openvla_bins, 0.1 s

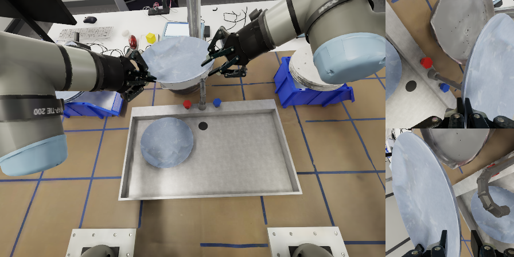R 47 -177 446, -71 20 68, 60 66 44, 32. L -119 -143 440, 50 -19 85, 33 -86 -38, 5. Camera 687, -6 -41 -91

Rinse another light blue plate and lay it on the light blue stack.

129 126 124 128 128 128 91 127 127 126 128 128 128 1
